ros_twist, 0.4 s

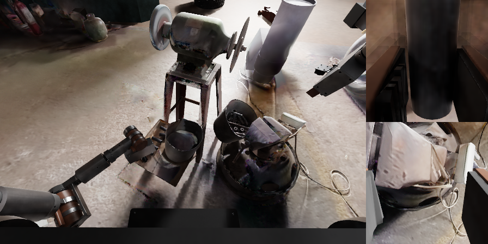R 558 -444 493, 31 0 -95, 61 -77 20, 39. L 513 222 20, 1 1 -100, 52 -85 0, 21. Base. Camera 156 -2 856, 59 1 -81, 0 -100 -1

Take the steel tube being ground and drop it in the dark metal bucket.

right_twist: {linear: {x: 0.000, y: 0.000, z: 0.000}, angular: {x: 0.00, y: 0.00, z: 0.00}}
right_gripper: {position: 0.038}
left_twist: {linear: {x: -0.004, y: 0.003, z: 0.002}, angular: {x: 0.01, y: 0.01, z: 0.00}}
left_gripper: {position: 0.016}
cmd_vel: {linear: {x: 0.000, y: 0.000}, angular: {z: 0.000}}
